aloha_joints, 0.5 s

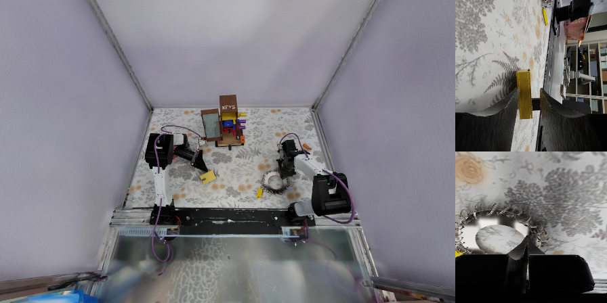R joints 7 81 42 -41 1 1, 217 -283 26, 19 1 -98, 10 -100 1, 0. L joints -4 129 75 -76 70 60, 253 141 48, -28 -92 -27, -40 -15 91, 31. Camera -173 -1 957, 51 2 -86, 1 -100 -2
[-0.072, 2.247, 1.315, -1.332, 1.229, 1.054, 0.35, 0.118, 1.418, 0.740, -0.711, 0.011, 0.022, 0.00]

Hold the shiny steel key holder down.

[-0.059, 2.254, 1.318, -1.338, 1.225, 1.076, 0.35, 0.127, 1.459, 0.701, -0.709, 0.014, 0.048, 0.00]
